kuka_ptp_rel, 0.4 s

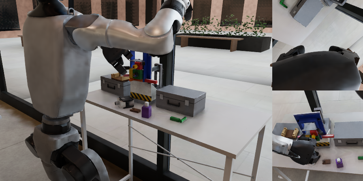R joints -36 -82 -4 -6 -22 -16 16, 344 -220 396, 60 9 -80, 54 69 48, 53, tips -27 55 130, -29 117 127, -56 47 56. L joints -96 48 -97 -18 58 -17 4, 275 8 185, 67 10 -74, -41 -77 -48, 43, tips 12 52 126, 11 102 132, 44 34 51. Camera -389 -638 381, 72 62 -30, 65 -76 0

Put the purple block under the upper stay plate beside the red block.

R: GRIP(58.2)
L: PTP_REL {A1 12.25, A2 6.54, A3 2.57, A4 0.81, A5 -11.31, A6 4.37, A7 16.33}
L: GRIP(48.2)
